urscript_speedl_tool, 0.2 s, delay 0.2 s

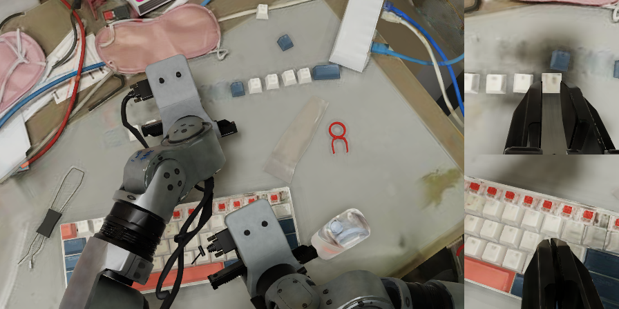R 10 673 98, -36 73 59, 89 9 44, 0. L -58 692 262, -10 82 57, 95 -9 31, 14. Camera 715, 0 96 29, 100 0 0

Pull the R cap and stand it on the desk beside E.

speedl(in_tool([0.003, 0.001, -0.002, 0.00, 0.00, 0.00]), a=5) # right
rq_move(255) # right
speedl(in_tool([-0.006, 0.000, 0.007, 0.00, 0.00, 0.00]), a=5) # left
rq_move(255) # left
